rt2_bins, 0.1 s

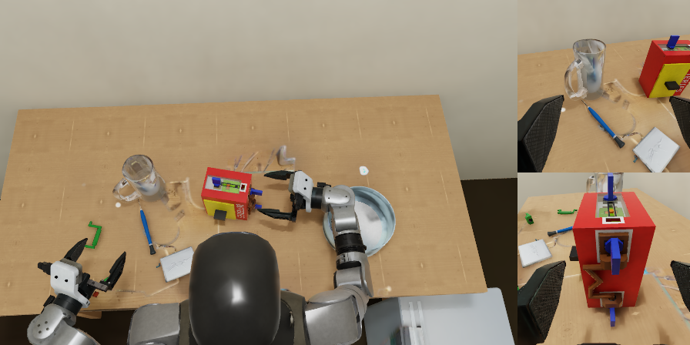R 297 -55 122, 22 96 -17, 97 -23 -2, 81. L 162 276 203, 89 -37 -26, -37 -93 6, 82. Camera -42 -15 1046, 39 -3 -92, -4 -100 1

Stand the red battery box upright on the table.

0 129 134 128 129 127 129 0 128 128 128 128 128 128 0
